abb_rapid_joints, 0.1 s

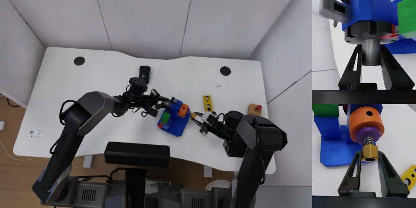R joints 3 121 -17 -73 44 -40, 341 -193 94, 52 74 -43, 85 -51 17, 24. L joints -35 136 -75 -29 -33 82, 395 -59 93, 22 -85 -49, -65 25 -72, 26. Camera 40 -35 947, 37 2 -93, 9 -100 1
T_ROB_R: MoveAbsJ [3.2,121.0,-16.9,-73.2,44.2,-40.4], vmax, fine, tool0;
T_ROB_R: g_MoveTo 23.8;
T_ROB_L: MoveAbsJ [-35.0,136.5,-74.9,-29.0,-32.8,81.6], vmax, fine, tool0;
T_ROB_L: g_MoveTo 26.1;

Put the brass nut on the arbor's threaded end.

T_ROB_R: MoveAbsJ [4.6,120.8,-17.0,-74.2,43.2,-40.1], vmax, fine, tool0;
T_ROB_R: g_MoveTo 12.7;
T_ROB_L: g_MoveTo 13.7;
